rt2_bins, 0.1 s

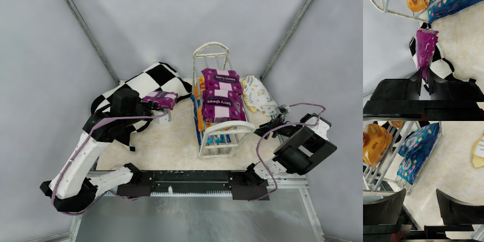R 233 -365 155, 61 69 -38, 52 -72 -46, 90. L 258 175 343, 69 -44 -58, -64 0 -76, 14. Camera -115 17 856, 49 4 -87, 0 -100 -4

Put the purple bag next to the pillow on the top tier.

0 128 128 128 128 128 128 1 131 127 139 122 123 113 255
